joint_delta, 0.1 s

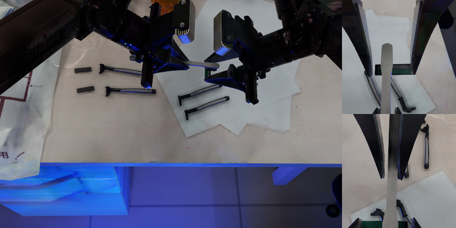R joints 10 103 82 -50 -48 -68, 361 -111 147, 6 76 -64, 100 -7 0, 37. L joints -30 119 105 -44 44 53, 373 -55 158, -6 -79 -62, -100 9 -3, 10. Camera -1 -1 697, 44 -5 -89, -1 -100 5

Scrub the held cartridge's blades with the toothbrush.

R500500499501499501463 L500494485508488498490
